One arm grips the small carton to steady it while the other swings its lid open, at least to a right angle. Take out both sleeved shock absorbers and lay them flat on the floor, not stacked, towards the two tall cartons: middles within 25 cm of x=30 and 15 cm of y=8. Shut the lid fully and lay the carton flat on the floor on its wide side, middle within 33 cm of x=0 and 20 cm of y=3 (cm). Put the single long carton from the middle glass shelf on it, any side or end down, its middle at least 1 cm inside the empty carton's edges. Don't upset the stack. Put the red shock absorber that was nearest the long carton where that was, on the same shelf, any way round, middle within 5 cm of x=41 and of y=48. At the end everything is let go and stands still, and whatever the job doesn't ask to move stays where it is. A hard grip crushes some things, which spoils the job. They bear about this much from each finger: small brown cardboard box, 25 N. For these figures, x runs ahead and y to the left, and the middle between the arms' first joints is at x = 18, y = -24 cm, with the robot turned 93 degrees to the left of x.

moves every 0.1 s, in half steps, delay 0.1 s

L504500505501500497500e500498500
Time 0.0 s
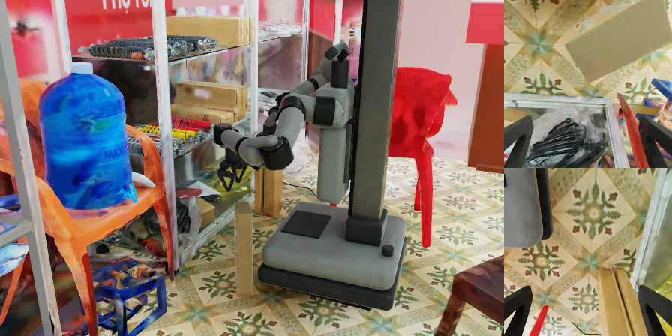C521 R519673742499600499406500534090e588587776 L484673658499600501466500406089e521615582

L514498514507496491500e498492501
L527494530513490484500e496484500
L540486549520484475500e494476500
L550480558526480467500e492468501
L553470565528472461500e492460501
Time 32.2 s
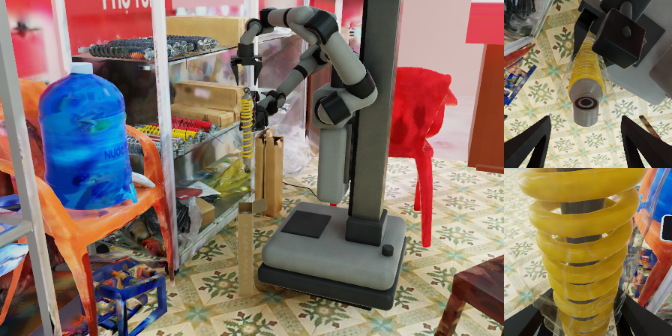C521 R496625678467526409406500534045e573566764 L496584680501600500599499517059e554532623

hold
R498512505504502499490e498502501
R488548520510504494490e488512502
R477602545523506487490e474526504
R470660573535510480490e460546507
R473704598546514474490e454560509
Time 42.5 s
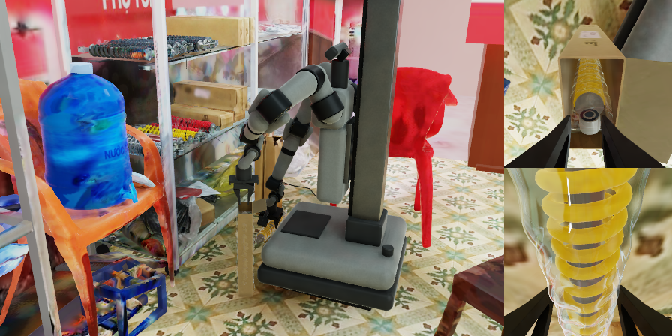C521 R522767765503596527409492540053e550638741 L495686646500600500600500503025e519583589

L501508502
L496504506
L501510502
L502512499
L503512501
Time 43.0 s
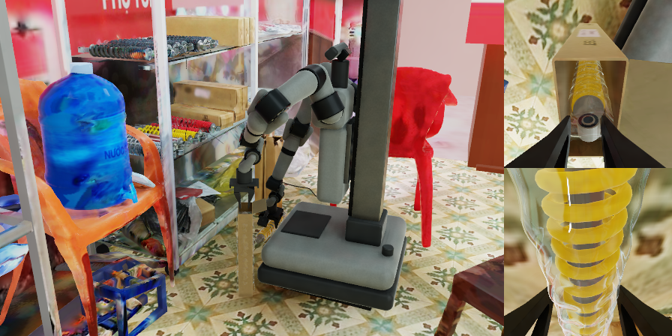C521 R522767765503596527409492540053e550638741 L495688645500600499600500502025e518583590

L503514501
L503512501
L504512499502498499505
L502512499502498499505
L503512497
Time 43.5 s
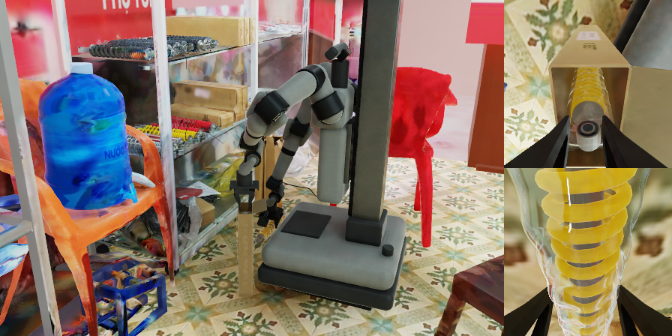C521 R522767765503596527409492540053e550638741 L495690646500600500600500502028e517584590

L502510495
L502508493
L503506490
L502504489
L503504486
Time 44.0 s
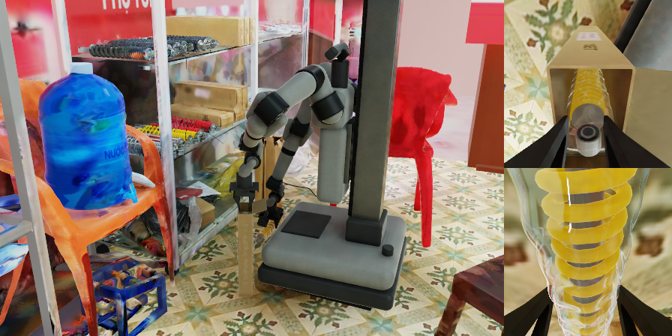C521 R522767765503596527409492540053e550638741 L495692645500600501600500503029e517585590

L503504486
L503504486
L504504481
L505504481
L506504483
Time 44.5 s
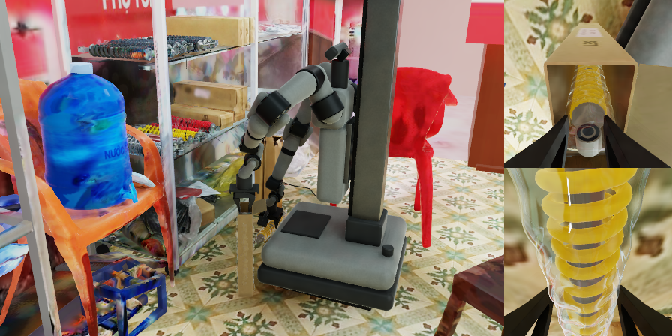C521 R522767765503596527409492540053e550638741 L495692643499600501600500503029e518584589

L504504488
L502506489
L504508488
L505508490
L503504492499500496471
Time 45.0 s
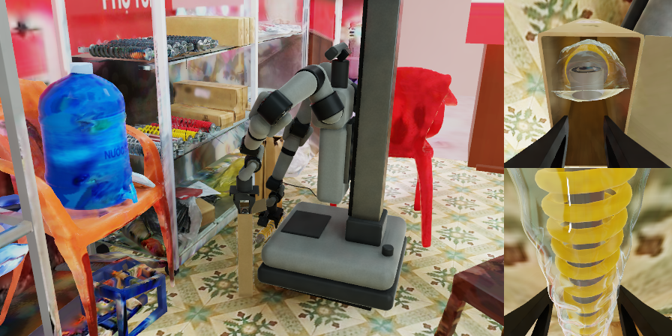C521 R522767765503596527409492540053e550638741 L495693641499600501600501503029e519584588

L502502495499500498471
L505502496499500498484
L505502496
L503502497
hold
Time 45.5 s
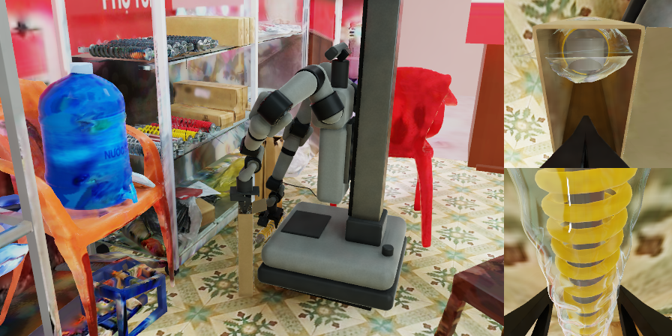C521 R522767765503596527409492540053e550638741 L496693640500600501600500503000e519584588

hold
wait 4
L500498504500500500520
L501496508500500500520
L501494508500500500516
L500494511
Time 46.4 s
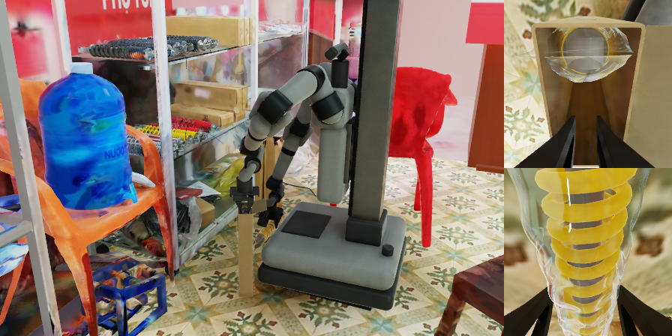C521 R522767765503596527409492540053e550638741 L495693640500600501600500503018e519584588

L500496506
L502496510500498500512
L501496513500498500512
L499496515500500500508
L501498515
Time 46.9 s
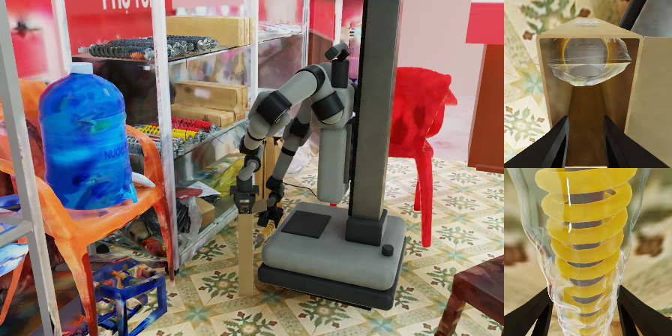C521 R522767765503596527409492540053e550638741 L495693641501600500600499503029e518584589

L501498515
L499498515
L499498513
L501498513
L500498511
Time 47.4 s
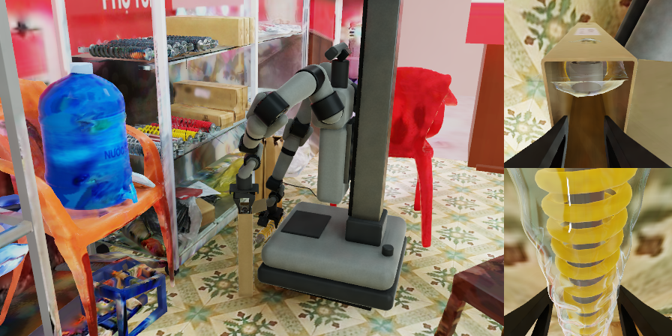C521 R522767765503596527409492540053e550638741 L495693644501600500600499503030e517585590

L499498513
L501500513
L501500513
L501500513
L499500509
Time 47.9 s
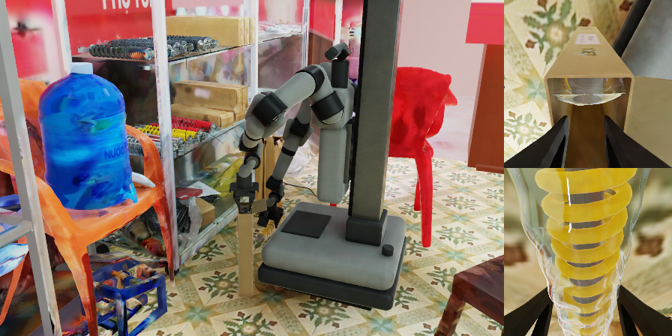C521 R522767765503596527409492540053e550638741 L495692647501600500600499502030e515586591

L501500508
L501500508
L501500513
L501500513
L502500510
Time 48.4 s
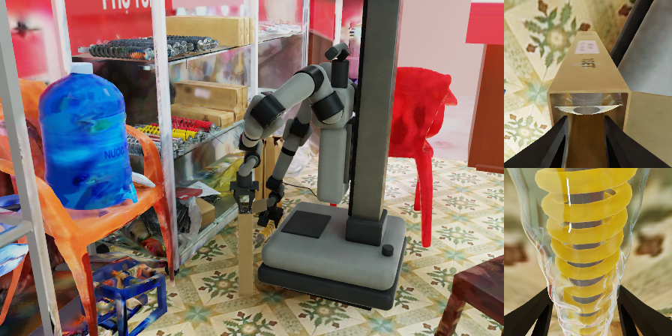C521 R522767765503596527409492540053e550638741 L495692650501600501600499502030e514587592

L501500508
L500500506
L498502507
L498502507
L499502509
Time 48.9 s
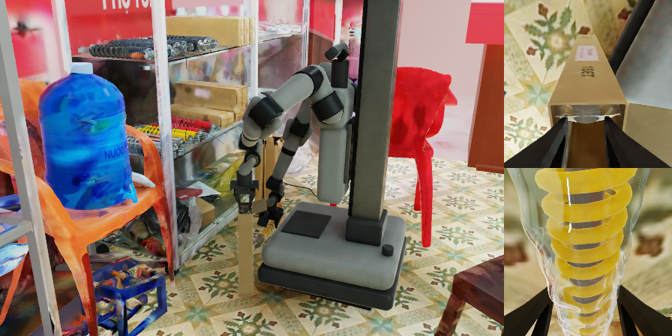C521 R522767765503596527409492540053e550638741 L495692652501600501600499502030e513589593

L501502508
L500504506
L500508506
L501508504
L501508502498498501496
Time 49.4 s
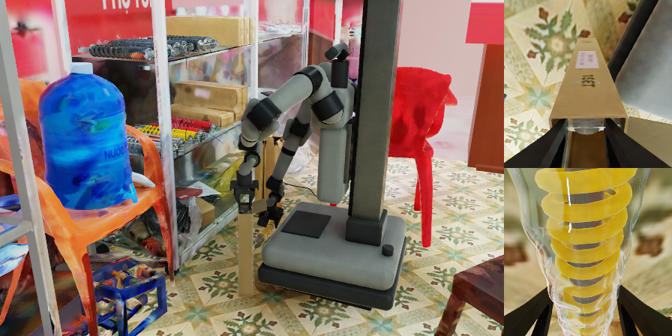C521 R522767765503596527409492540053e550638741 L495693654501600501600499502030e512590595

L500508500
L500506500500498500471
L500502500500498500474
L499500498498498501474
L500500500498498501474
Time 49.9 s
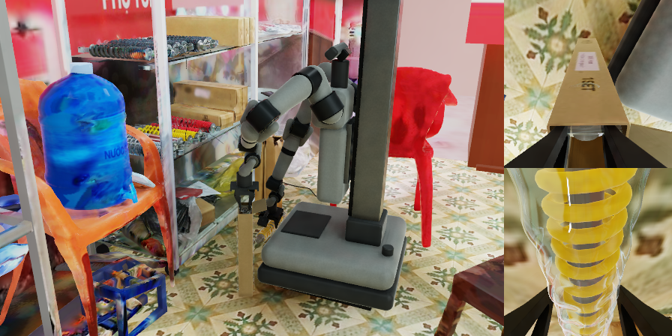C521 R522767765503596527409492540053e550638741 L495694654500600500600500502026e511592595

L500502500
hold
hold
hold
hold
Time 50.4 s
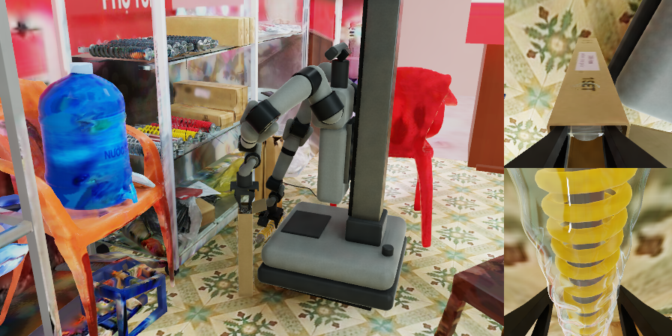C521 R522767765503596527409492540053e550638741 L495694654500600500600500503026e511592595

L500500489
L500498478
L502496467
L504496455
R500470500 L502496456
R499440498 L504498460
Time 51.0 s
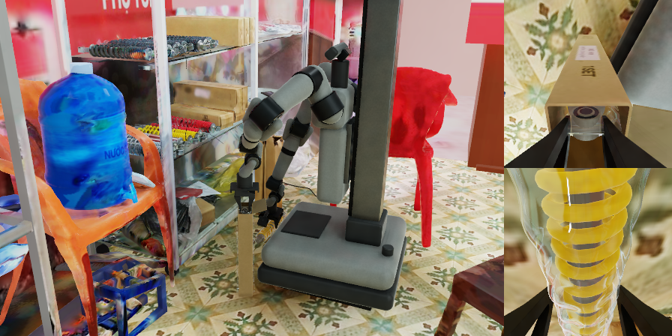C521 R522766764503596526409492540053e550637742 L495694650500600502600500503026e514589593

R497420508501500502500 L503498463
R496442523 L504500471
R498446511495500504500 L501490476
R500438489487498505500 L502482482
R495426482483498506500 L502474482
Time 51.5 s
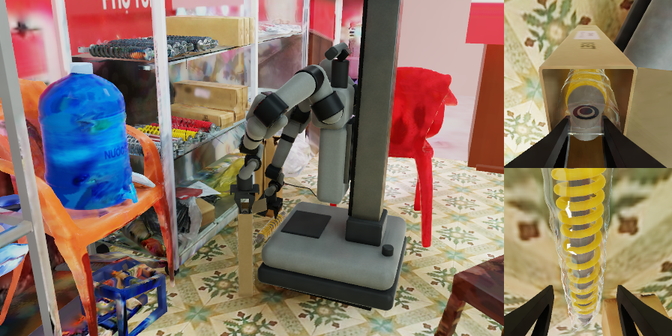C521 R521752762502598522409492540053e551624753 L496693644501600500600499504026e517585590

R491446504493500505500 L496476495
R491436488484500508500 L491448504
R494416462469498510500 L491422504
R489394455465498514500 L491410504
R480388469467498515500 L488416502
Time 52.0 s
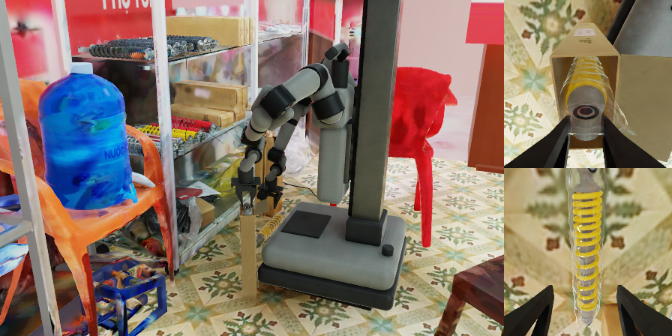C521 R518734753494600502408493540053e556607763 L497684642502600500600498504026e522579588

R489392466466498511500 L492420501
R492396458463498510500 L493420503
R490394457464498512500 L488418502e546450497
R489392455466500513500 L487418501e549450498
R488392451466500511500 L487416505
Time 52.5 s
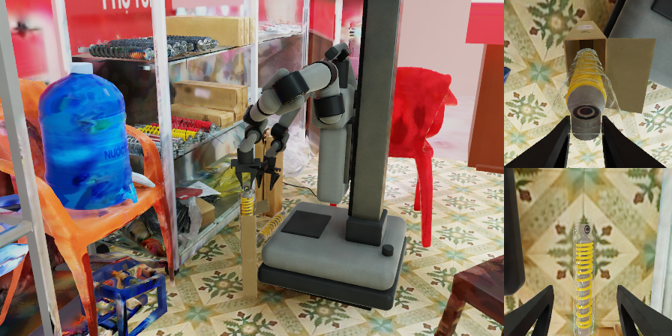C521 R513708742483594471408495539053e567588769 L497667642503600499600497504026e531568586

R486394447466498511500 L488416507
R485394450468498512506 L493418505
R482390447468498512506 L493418503
R481390445468498512508 L489418500500502506490
R482392443468500512505 L487416501500502506490e549472500
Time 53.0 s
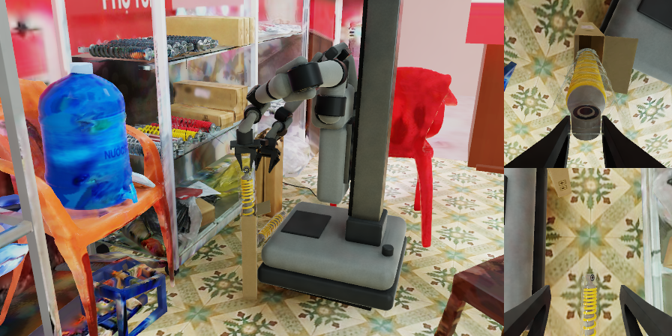C521 R511682729476580445407498537059e579576769 L497650642504600500600496504026e541561585

R484394442470500511507 L490418502e548474503
R484394442470498511505 L488416502500500506490
R484394442470498511507 L490414508502502506490
R483394440470498511505 L493416503
R485394439470498511508 L489418500500500506490
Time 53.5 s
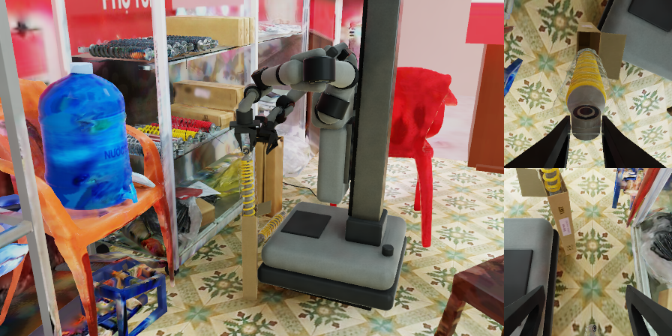C521 R507657714470560426407500537069e587570769 L497632642504600500600496503026e550557585

R485392439470498511505 L489416498501500508490
R487394439472496511507 L491416499500500506490
R487394439472496511505 L491416499500500506490e531484507
R487394439470496511508 L491418499500500506490e528482511
R487394439470498511505 L493416503500502506490
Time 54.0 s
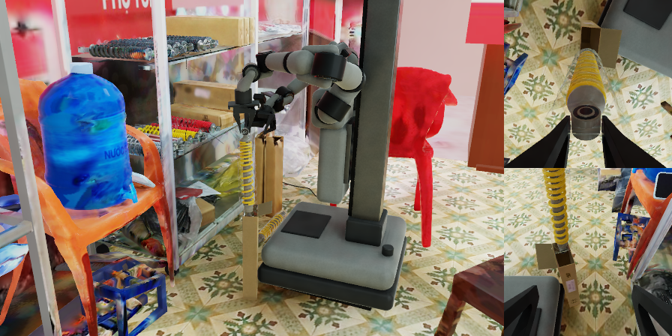C521 R503631699468537413406500535080e590567768 L496615641503600500600497505026e556554585

R495436464483498506500 L499416509
R499476485494498502500 L495416504498502507490
R500498500 L494434530498502507490
L499454558500502506490
L504472567
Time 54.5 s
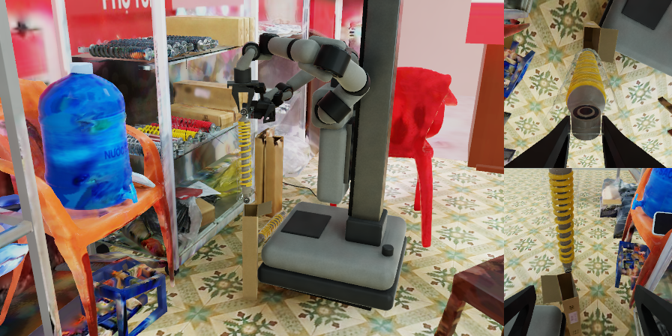C521 R502620692468526409406500533083e590567768 L495600645502600500600498504026e557550589

L504476565e474464544
L498472567e473464551
L497466565498502507490
L501468568500502504490
L501472564
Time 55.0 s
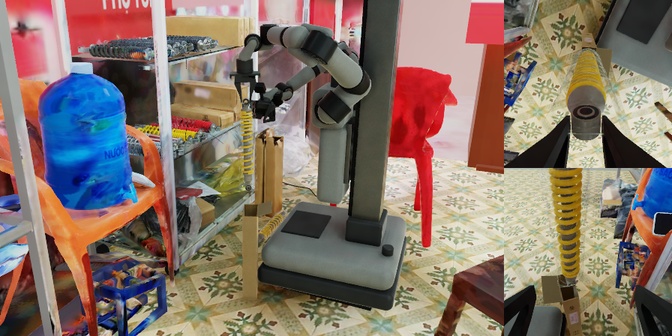C521 R502620692468526409406500533083e590567768 L496595661502600499600498503026e549542599

L500474560
L500482539e504480537
L500484532e513480534
L499478530500502506490
L499472537501504508490
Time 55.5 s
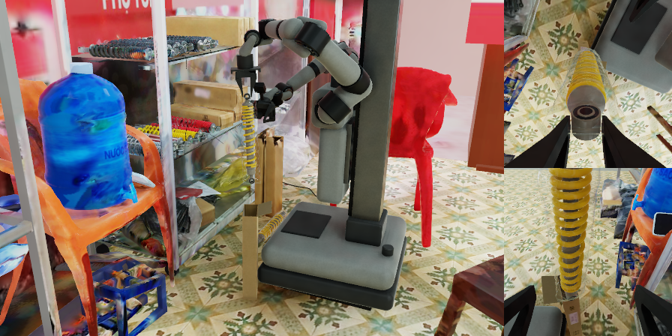C521 R502620692468526409406500533083e590567768 L497593671504600499600496505026e546538609

L501478530500502506490
L500484522e517486523
L498484518e521486522
L499482515502502506490
L499482515502502506490
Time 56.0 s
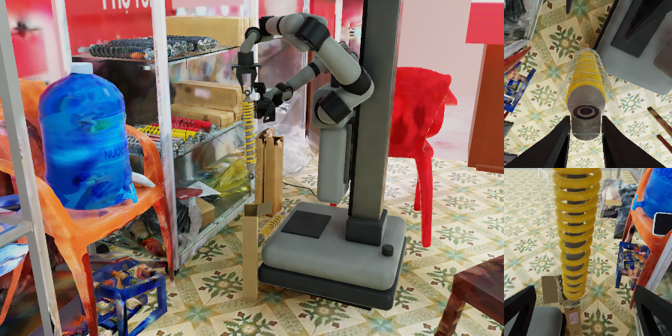C521 R502620692468526409406500533083e590567768 L497591677504600498600497505026e547535615

L499484513
L499484515e518492514
L499484515e521490516
L499486509502502506490
L498484507502502506490
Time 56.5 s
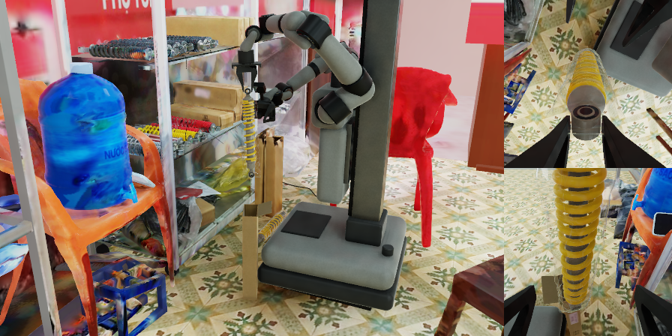C521 R502620692468526409406500533083e590567768 L497590679504600498600497505026e548534618

L496486501
L499488503
L501488502
L501488502
L501490502
L501494502
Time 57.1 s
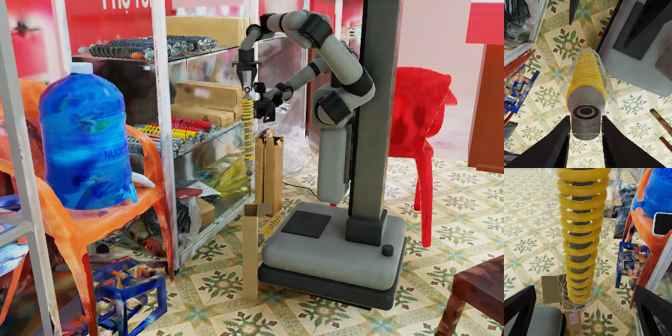C521 R502620692468526409406500533083e590567768 L497589680502600499600498504026e549534618

L501496502
hold
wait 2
R494508474500500500493
R488512453500500500493
R489514444
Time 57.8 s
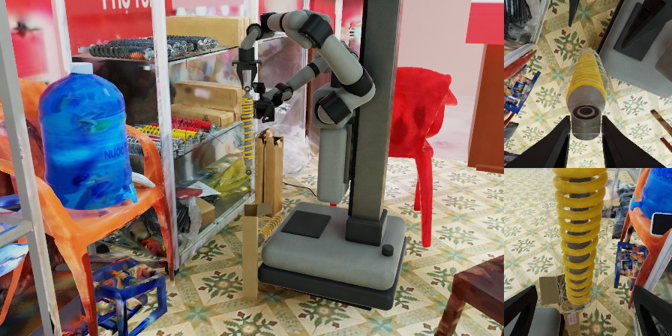C521 R500620691467526409406500534079e589567768 L497588680501600499600499504026e549534618

R492514452
R494512462500498500490
R496510467500498500490
R496510474500500500495
R496510478
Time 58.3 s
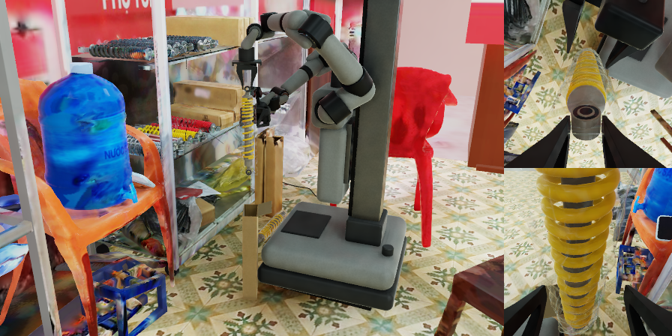C521 R498622682467525409406500535065e581569768 L497588680501600499600499504026e549534618

R499508481
R499506485
R498506488503498501493
R497506486503498501493
R499506485502498499495
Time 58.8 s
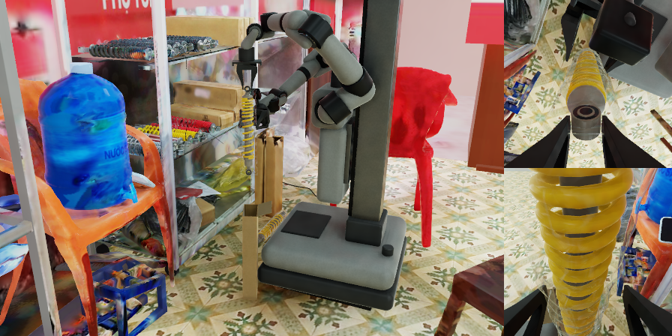C521 R497623679467525409406500534061e578570768 L497588680501600499600499504026e549534618

R499506487
R499504492500500500460
R499504496501502502460
R497504499501502502460
R497504499500502500460
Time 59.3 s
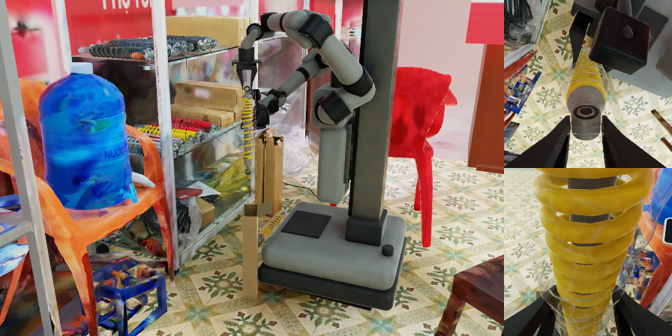C521 R497623677468525409406500533046e576570767 L497588680501600499600499504026e549534618

R498504501500502500460
R498504501
R498504501
hold
hold
